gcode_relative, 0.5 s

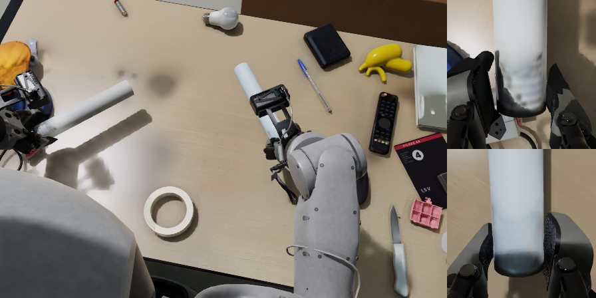R 405 -284 84, 52 23 -82, 53 -84 10, 38. L 338 202 82, 43 -35 -83, -71 -70 -8, 38. Camera 36 -204 846, 40 4 -92, 16 -99 3

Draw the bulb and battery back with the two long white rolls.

T1 G91 G1 X53.9 Y-5.9 Z6.8 A-4.5 B-2.0 C1.6 S0.0
T2 G91 G1 X51.7 Y3.7 Z8.2 A3.0 B-2.2 C2.3 S0.0
